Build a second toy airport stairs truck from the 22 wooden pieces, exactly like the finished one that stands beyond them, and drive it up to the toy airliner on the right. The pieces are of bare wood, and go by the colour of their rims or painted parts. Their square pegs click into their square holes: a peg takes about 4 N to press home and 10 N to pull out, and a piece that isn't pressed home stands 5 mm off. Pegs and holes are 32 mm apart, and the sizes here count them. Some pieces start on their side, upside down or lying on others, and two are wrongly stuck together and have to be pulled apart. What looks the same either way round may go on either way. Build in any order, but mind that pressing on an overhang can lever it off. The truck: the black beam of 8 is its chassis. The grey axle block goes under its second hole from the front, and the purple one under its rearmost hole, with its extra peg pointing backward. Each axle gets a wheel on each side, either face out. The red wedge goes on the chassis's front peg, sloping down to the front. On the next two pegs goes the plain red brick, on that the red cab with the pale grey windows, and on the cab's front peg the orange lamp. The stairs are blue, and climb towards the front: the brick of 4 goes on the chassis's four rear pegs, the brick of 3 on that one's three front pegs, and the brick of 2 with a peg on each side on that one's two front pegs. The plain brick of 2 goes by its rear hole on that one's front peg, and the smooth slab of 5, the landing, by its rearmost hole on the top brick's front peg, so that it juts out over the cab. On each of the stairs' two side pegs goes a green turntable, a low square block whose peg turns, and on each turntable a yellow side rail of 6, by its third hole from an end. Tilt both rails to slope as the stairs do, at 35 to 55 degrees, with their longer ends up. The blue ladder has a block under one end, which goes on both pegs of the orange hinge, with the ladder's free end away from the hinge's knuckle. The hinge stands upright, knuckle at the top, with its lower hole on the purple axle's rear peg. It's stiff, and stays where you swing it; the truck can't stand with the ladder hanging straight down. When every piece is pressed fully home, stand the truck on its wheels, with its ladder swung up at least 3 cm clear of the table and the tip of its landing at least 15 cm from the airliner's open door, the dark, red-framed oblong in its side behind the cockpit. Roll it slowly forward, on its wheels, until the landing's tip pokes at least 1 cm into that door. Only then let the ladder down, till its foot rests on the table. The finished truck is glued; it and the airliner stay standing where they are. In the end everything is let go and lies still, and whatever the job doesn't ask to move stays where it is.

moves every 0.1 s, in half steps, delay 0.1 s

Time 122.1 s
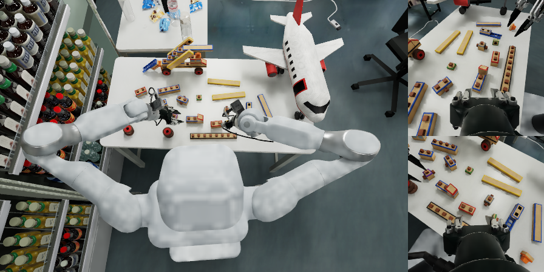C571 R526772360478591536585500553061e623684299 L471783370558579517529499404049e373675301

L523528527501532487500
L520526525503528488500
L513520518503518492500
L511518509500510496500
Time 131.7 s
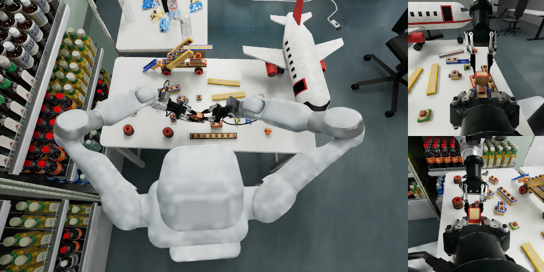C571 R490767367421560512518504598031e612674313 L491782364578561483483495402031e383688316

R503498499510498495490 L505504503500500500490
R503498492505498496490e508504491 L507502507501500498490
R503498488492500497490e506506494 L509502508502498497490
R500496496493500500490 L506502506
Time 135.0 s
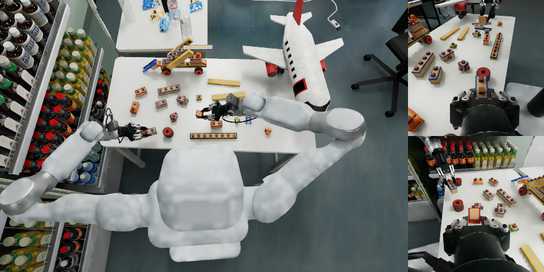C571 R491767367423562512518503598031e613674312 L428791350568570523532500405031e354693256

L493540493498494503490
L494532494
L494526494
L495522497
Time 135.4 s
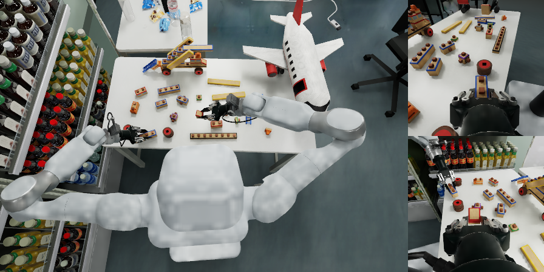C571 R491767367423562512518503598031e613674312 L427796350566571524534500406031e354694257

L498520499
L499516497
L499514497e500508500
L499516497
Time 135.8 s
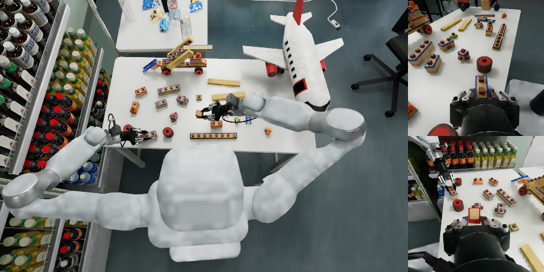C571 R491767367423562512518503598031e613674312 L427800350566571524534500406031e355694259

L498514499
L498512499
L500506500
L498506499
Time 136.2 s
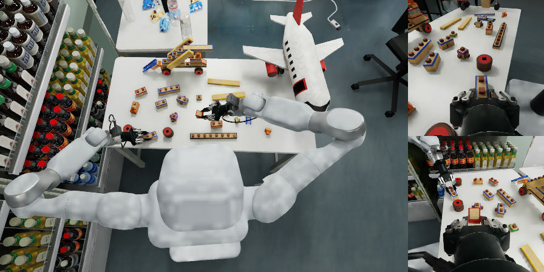C571 R491767367423562512518503598031e613674312 L427801350567571524534500406031e355695260

L498504499
L498504499
L498504499
L498504499
L498504499
L498504499
L498504499
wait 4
L498502499500498500514
L498502499500498500511
L499502497500500500510
hold
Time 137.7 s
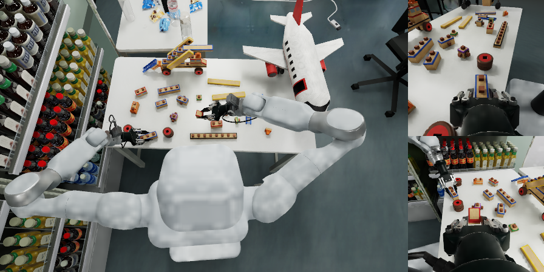C571 R491767367423562512518503598031e613674312 L427802350566571525535500406041e355695260

hold
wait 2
L492488497
L483480494
L467464493
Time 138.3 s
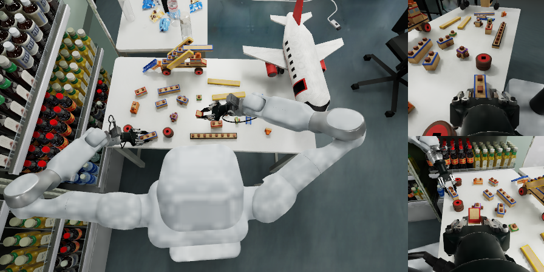C571 R491767367423562512518503598031e612674312 L425801348566571524534500406041e354695257

L457452489
R490508494501484498490 L471466498
R480518487499468497490 L491488503
R472528489499464497490
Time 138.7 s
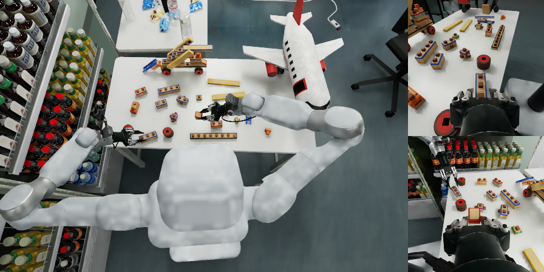C571 R490768365422563505509504600031e610674315 L420795347566571524534500406041e354695251

R469532489500464500490
R466536483500464500490
R466538486500464500490e445534553
R465536485498464503490e443544551
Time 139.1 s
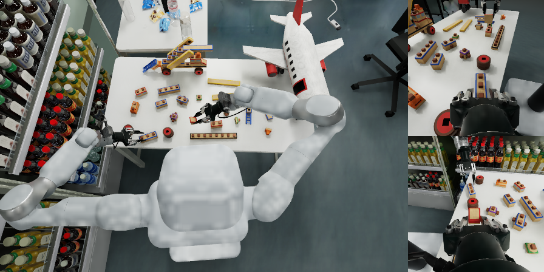C571 R483774360424563483482504598031e599677326 L420795347566571524534500406041e354695251

R463536488498464506490
R464538486500464504490
R464538486498466506490
R465538487497466508490
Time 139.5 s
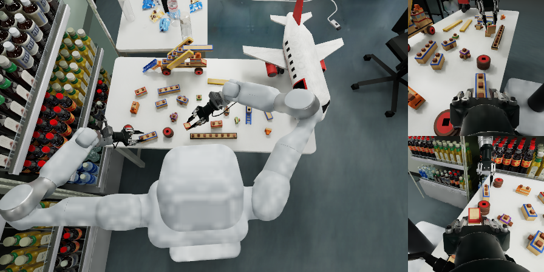C571 R475781355429559462455504589031e585685336 L420795347566571524534500406041e354695251

R467542488497466508490
R468544491498466511490
R469546492498466511490e419588519
R479548499497476508490e436584507
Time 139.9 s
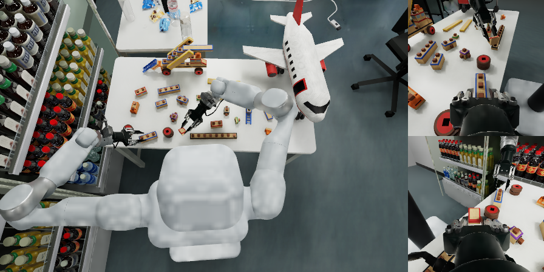C571 R468790351440553440430502571031e568699343 L420795347566571524534500406041e354695251

R487542506497486508490
R498538506498492503490
R497530505499494502490
R496518502499496502490
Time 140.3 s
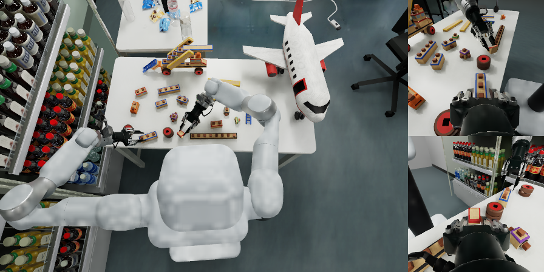C571 R466797351444549434424501565031e559711343 L420795347566571524534500406041e354695251

R498514503e494528494
R501514503e500526493
R499512502
R502514504
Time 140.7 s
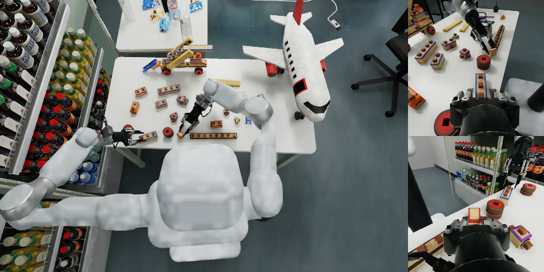C571 R466799351444549433423500564031e557715343 L420795347566571524534500406041e354695251

R502514501
R500512500
R502510501
R502506501
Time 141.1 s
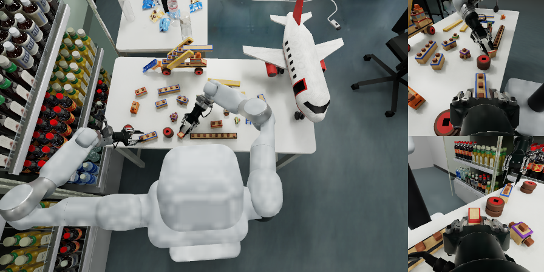C571 R466802351444549433424500565031e556717342 L420795347566571524534500406041e354695251

R503504499e502510497
R503504499e505510496
R503504499
R503504499
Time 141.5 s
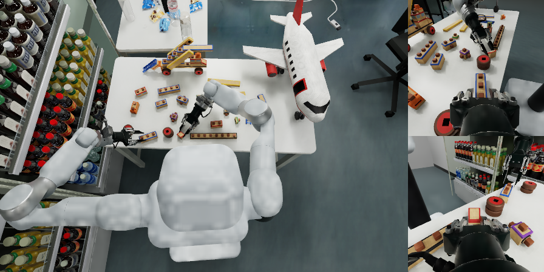C571 R466802351444549433424500564031e557718342 L420795347566571524534500406041e354695251

R503504499
R503504499
R503504499
R503504499
R503504499
R503504499
R503504499
R503504499
R503504499500500500514
R503504499500500500512
R503504499500500500510
R498496503
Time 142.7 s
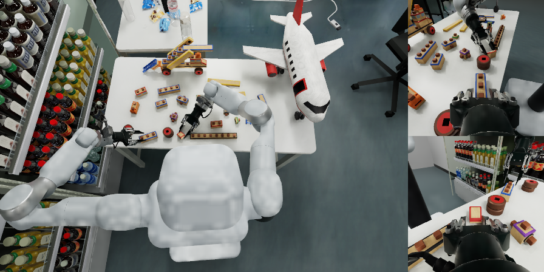C571 R466803350444549433424501565041e557718342 L420795347566571524534500406041e354695251

R498496503
R499496502
R499496502
R505490510
R513484518
R518448528
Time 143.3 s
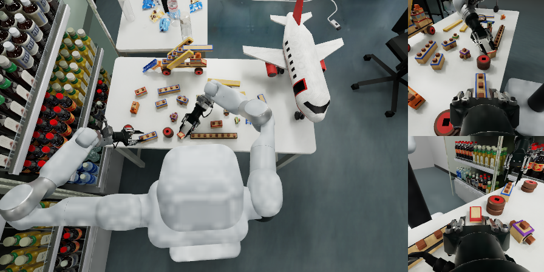C571 R467801352444549433423500564041e558716342 L420795347566571524534500406041e354695251

R521416530
R538428534505508492506
R554462527509518482506
R570486517511522476505e593434484
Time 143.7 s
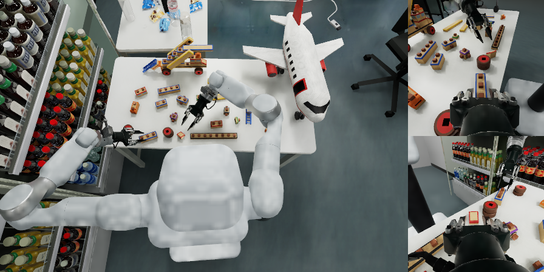C571 R475789360442555439429503570046e567707342 L420795347566571524534500406041e354695251

R571488505510522478500
R545488496506514487500
R549490498506514487500
R559494505509520482500
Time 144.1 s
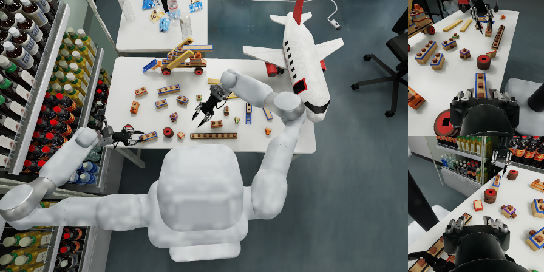C571 R487788362442565451440507580047e583696338 L420795347566571524534500406041e354695251

R552494505507516485500
R548492500506516487500
R558494502508524484500
R553492503508518488500
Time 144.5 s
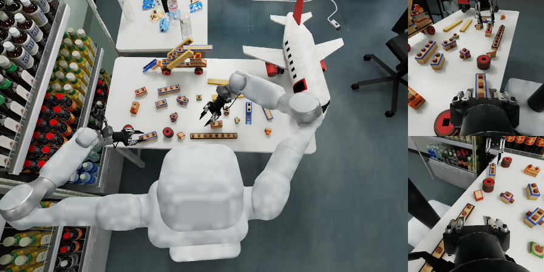C571 R497786364443573463452508588048e592690333 L420795347566571524534500406041e354695251

R548492500506516490500
R559494505509524487500
R550496504508520488500
R540498497505516492500e541498462
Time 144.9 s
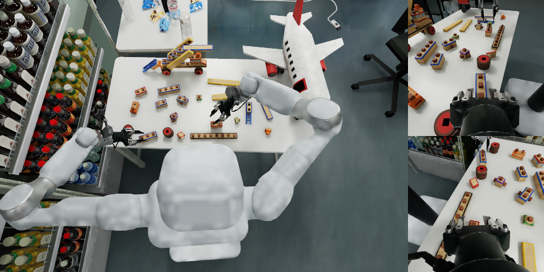C571 R509785366445580476467506594048e603684324 L420795347566571524534500406041e354695251

R539500502505516492500e539502461
R542498505507516493500
R528496501506512494500
R517508499503510495500
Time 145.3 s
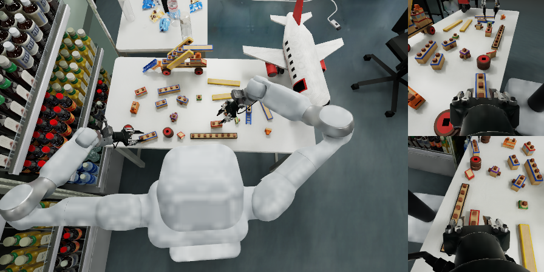C571 R517785368448584486479503598048e610683317 L420795347566571524534500406041e354695251

R508518498502508497500
R503520495502506497500
R506520494502506497500
R503518495502506497500
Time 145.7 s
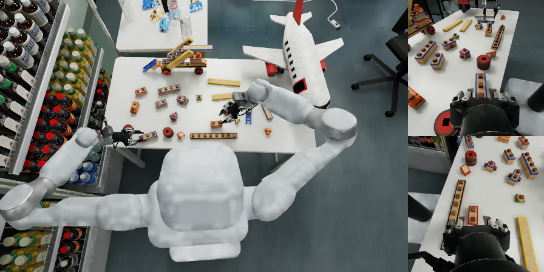C571 R518787368449586492485501599048e612684315 L420795347566571524534500406041e354695251

R503518495501506498500
R503518495501506498500
R503514495
R500506493
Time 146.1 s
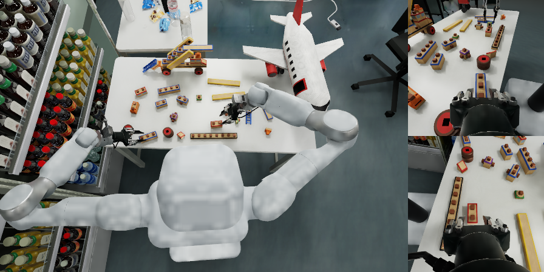C571 R519790368450586495489499599048e613684314 L420795347566571524534500406041e354695251

R500504496
R500504496
R500504496
R500502496
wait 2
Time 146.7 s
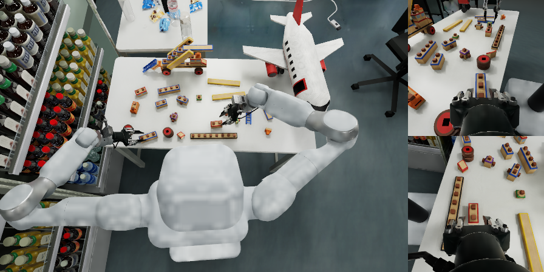C571 R519790368450587495489499599048e613685314 L420795347566571524534500406041e354695251

hold
R491518499
R483532496
R484526495
R487520499
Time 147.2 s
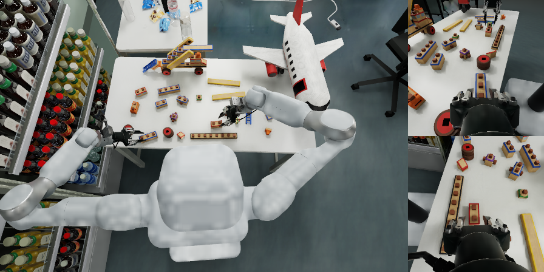C571 R517794367450587495489499599048e612686316 L420795347566571524534500406041e354695251

R484522502
R484522499
R488518500
R490514501
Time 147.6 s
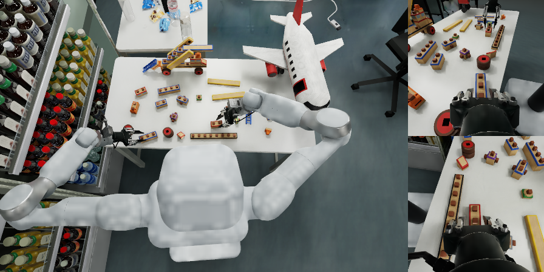C571 R515799367450587495489500599048e610688318 L420795347566571524534500406041e354695251

R490512501
R489512502
R489512502
R492512502
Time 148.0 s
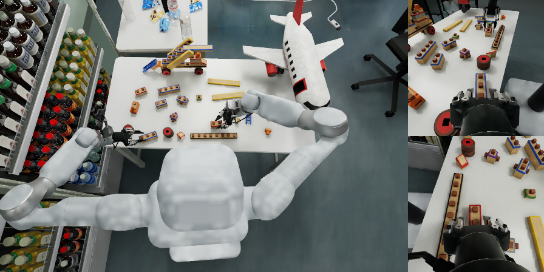C571 R513802367450587495489500599048e609689319 L420795347566571524534500406041e354695251

R494506501500498500460
R496500502500498500460
R498498503500500500464
R498498503500500500470
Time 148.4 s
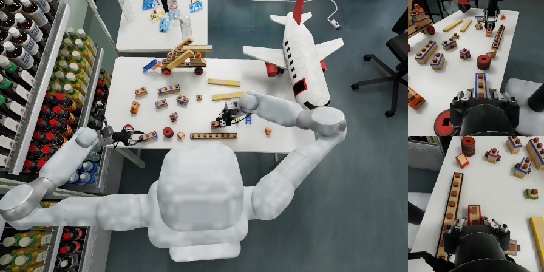C571 R513802366450587495489500599031e608690320 L420795347566571524534500406041e354695251

R498498503500500500470
R498498503500500500470
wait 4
R499480502
R500462500
R528448494
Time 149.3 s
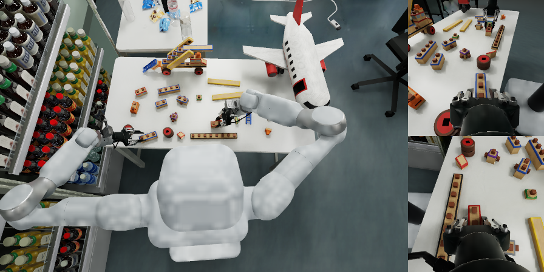C571 R513800367451587494489500599031e609689319 L420795347566571524534500406041e354695251

R556448486
R572468484
R570484481
R565494480e539510447
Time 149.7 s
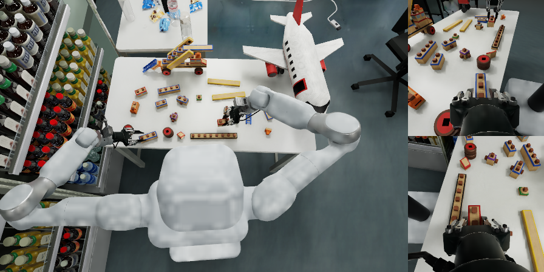C571 R523792365450587495489500599031e616685311 L420795347566571524534500406041e354695251

R566496483e536514447
R566496483
R563498483
R565502484
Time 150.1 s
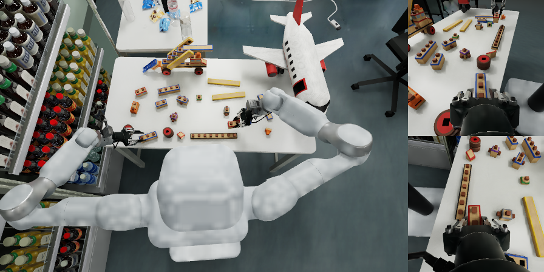C571 R538790361450587494489500599031e623686299 L420795347566571524534500406041e354695251

R572506484
R571508486
R550522489
R530532493
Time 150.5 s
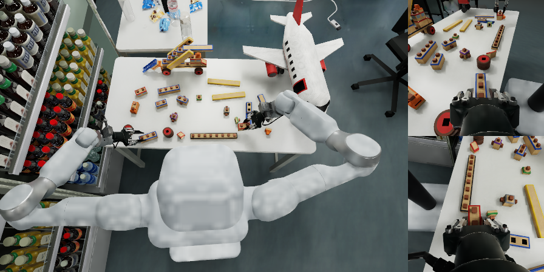C571 R549792359450587495489500599031e626687292 L420795347566571524534500406041e354695251

R524536492
R522532492e504516493
R517526492e504516493
R508520495
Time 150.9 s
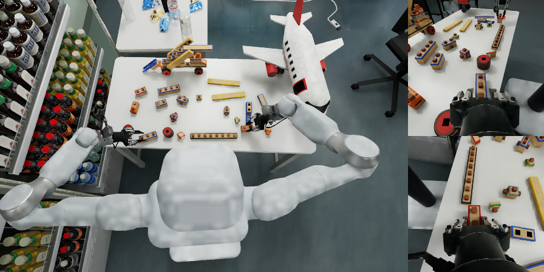C571 R554798358450587494489500599031e627689292 L420795347566571524534500406041e354695251

R504518498
R501514498
R502514497
R502516497
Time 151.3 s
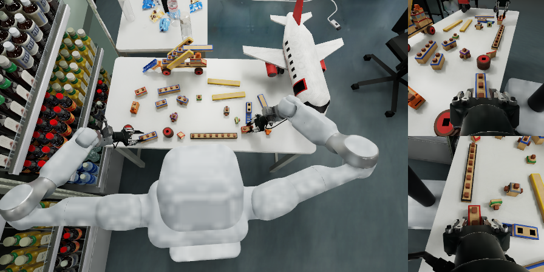C571 R554800358450587495489500599031e627690292 L420795347566571524534500406041e354695251

R503518495
R502514497
R502510497
R500506496
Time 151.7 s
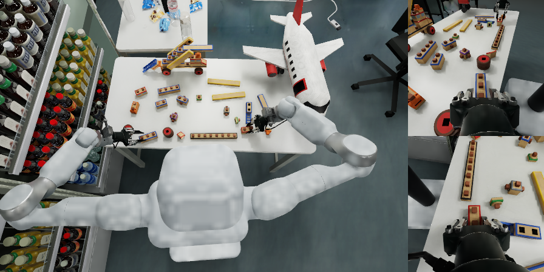C571 R554802358450587495489500599031e627691293 L420795347566571524534500406041e354695251

R500504496
R500504496
R500504496
R500504496
R500502496
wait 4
R501502498500500500514
R501502498500500500511
R499502497500500500510
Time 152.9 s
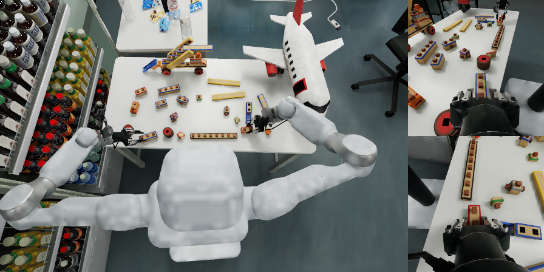C571 R554803358450587495489500599036e626691293 L420795347566571524534500406041e354695251

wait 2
R501498503
R501498503
R507486504
R514476504
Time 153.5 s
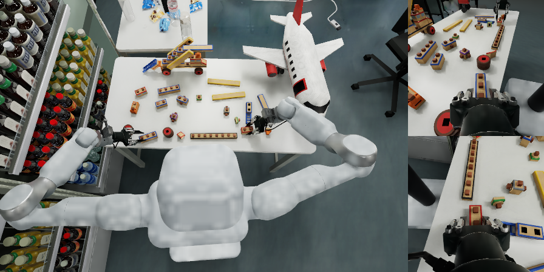C571 R555802358450587494489500599041e627690292 L420795347566571524534500406041e354695251

R525456506
R530442505
R519450512506488494506
R503466514509476489506
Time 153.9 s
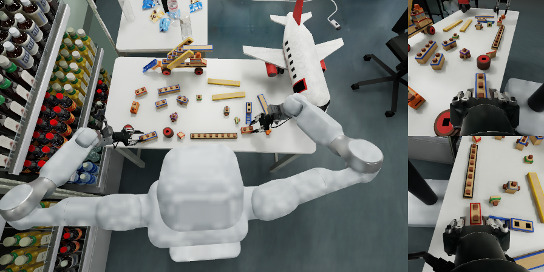C571 R561794359452588494486499599043e628689289 L420795347566571524534500406041e354695251

R481476519510470488500
R470482524513468487500
R466484523514466485500
R464486522512468484500
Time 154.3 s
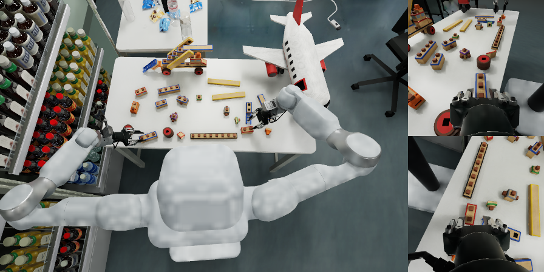C571 R557790363463593493464493593047e625687295 L420795347566571524534500406041e354695251

R464486522513468487500e477498543
R464488522513466487500e479500541
R465492521513466487500
R464490519513466487500
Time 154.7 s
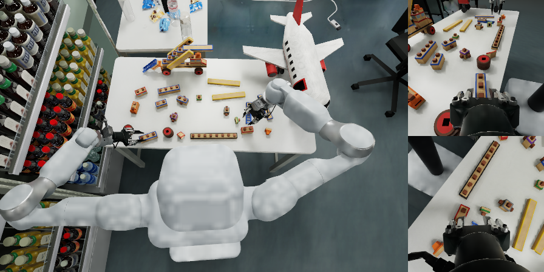C571 R551788368475597495443489581047e621685303 L420795347566571524534500406041e354695251

R465490521513468487500
R464488522513468487500
R465490521513466487500
R467490522513466487500
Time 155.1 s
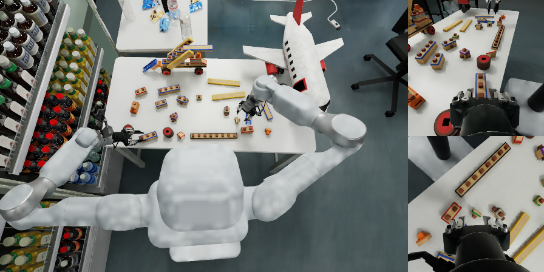C571 R545786372485599500425489565047e615683311 L420795347566571524534500406041e354695251

R465492521513468487500
R464492522515468488500
R465492521515466488500
R468494520515468488500
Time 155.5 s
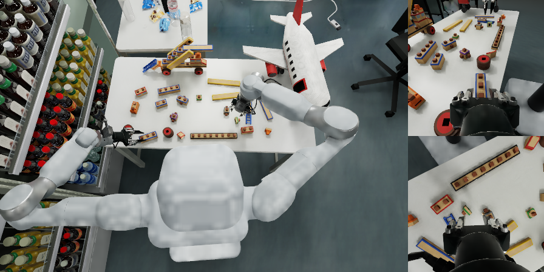C571 R539785377492599507412490547047e610681317 L420795347566571524534500406041e354695251

R465496521515468488500e474502526
R465498521513468487500e474504526
R465504521515468488500
R471506519514470490500
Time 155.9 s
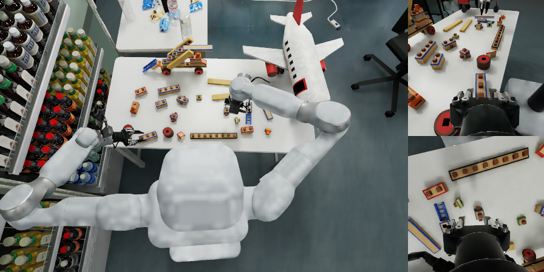C571 R532784384499598519403495522047e605680322 L420795347566571524534500406041e354695251

R481508507507480493500
R491514503503488495500
R496520502502492497500
R497522501502494497500
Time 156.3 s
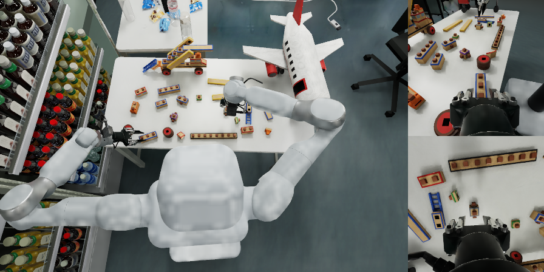C571 R530786385501597523401498512047e602680325 L420795347566571524534500406041e354695251

R499518502502494497500
R498516503501494498500
R498518503501494498500
R500518504502494497500
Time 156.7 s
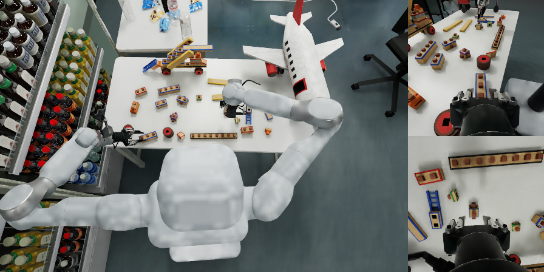C571 R529789386501597525400499507047e601681326 L420795347566571524534500406041e354695251

R500512500
R501506498
hold
hold
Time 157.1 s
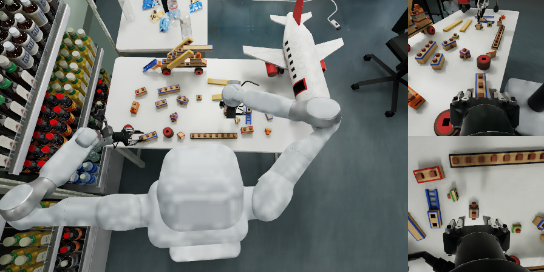C571 R529790386501597526400500506047e600682326 L420795347566571524534500406041e354695251

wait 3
R500520504
R501536510
R503530507
R503524507
R499524509
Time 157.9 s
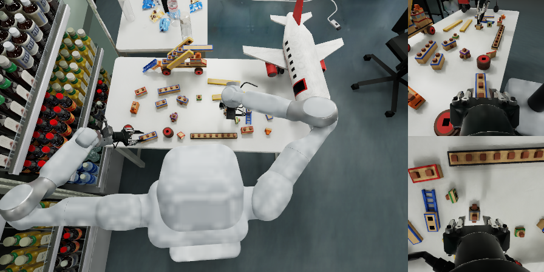C571 R529796388501597526400500505047e599684328 L420795347566571524534500406041e354695251

R501526506
R501520506
R501516506
R501516506
